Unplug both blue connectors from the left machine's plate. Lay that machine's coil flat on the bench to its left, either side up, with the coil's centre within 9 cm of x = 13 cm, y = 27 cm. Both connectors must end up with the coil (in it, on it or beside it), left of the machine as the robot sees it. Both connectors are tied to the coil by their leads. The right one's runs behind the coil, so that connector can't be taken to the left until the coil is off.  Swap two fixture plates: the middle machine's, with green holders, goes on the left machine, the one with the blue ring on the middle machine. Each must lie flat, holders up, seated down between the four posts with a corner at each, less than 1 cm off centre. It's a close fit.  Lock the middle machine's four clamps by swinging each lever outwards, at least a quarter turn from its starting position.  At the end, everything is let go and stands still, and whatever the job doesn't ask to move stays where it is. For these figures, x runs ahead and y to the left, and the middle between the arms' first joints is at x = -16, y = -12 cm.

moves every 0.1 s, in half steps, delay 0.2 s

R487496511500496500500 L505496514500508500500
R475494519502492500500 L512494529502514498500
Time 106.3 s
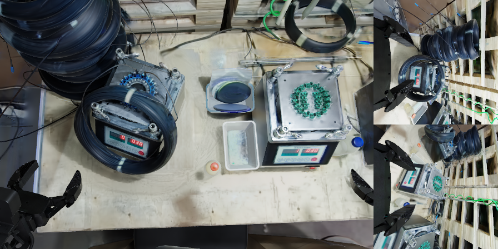C578 R618694270468559574593502538106e587670158 L423693269520558579597499477105e432653139

R448484541506484502486 L514488545504520498490
R429480556506478502486e541496520 L519490551504522498490e411504549
R408474573508472504476e556498533 L519488555504524500486e407500555
R398476576506470502482 L519490551502526500490
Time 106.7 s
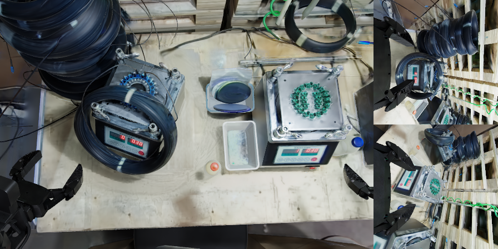C578 R611692276463557573590502544101e590671161 L425691275529556577594498466102e423655145

R390474576508470504476 L519488553502526498489
R388472576508468504484 L519488553504524498492
R386478570506470502480 L519488553504524498489
R383482564506472502486 L521488553504524496492
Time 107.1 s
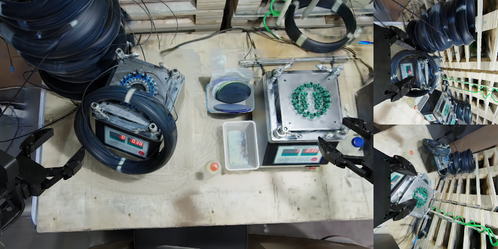C578 R591687291448553567579501561075e600672171 L429689286543555572587498450088e407656157

R375490555502474500486 L519488555504524498489
R374494549498476498491 L519488555504524498492
R370496543500478496489 L521488555502526498489
R368496539500478496492 L519488553502526498492
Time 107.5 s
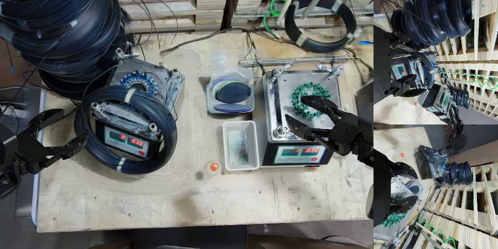C578 R568685303436551557567500574057e606674188 L434687296556552565577498436076e397656171

R366498535498478496489 L519488555504524498489
R370498539500478496493 L519488553504524498492
R370500539500478496490 L519488553502524498488
R370500537498480496493 L519488555502524498492
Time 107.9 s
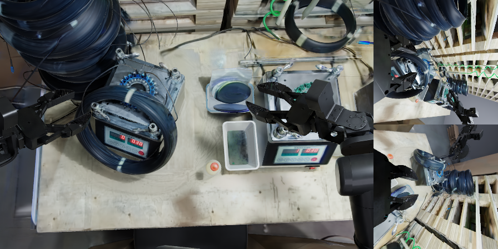C578 R542685311430554547556499583046e607676207 L438684307567550554564498423065e389653188

R370498537498480496489 L519488555504524498488
R370498539500478498492 L519488553504524498492
R370500539500478496489 L515490549504520500490
R370500537498480496493 L513490545504518500494
